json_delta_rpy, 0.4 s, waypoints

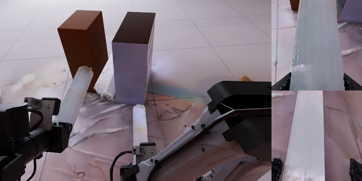R 150 -96 39, 75 -25 -62, -28 -96 4, 83. L 282 109 147, 73 -37 -57, -42 -91 5, 48. Camera -99 -4 585, 71 -20 -67, -29 -96 -2

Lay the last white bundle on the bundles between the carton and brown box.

{"right": {"position": {"x": 12.4, "y": 6.6, "z": -9.2}, "rotation": {"roll": 0.8, "pitch": -4.6, "yaw": 0.4}, "grip": 0.82}, "left": {"position": {"x": 75.5, "y": -72.0, "z": 16.0}, "rotation": {"roll": -0.8, "pitch": 4.0, "yaw": -5.0}, "grip": 0.04}}
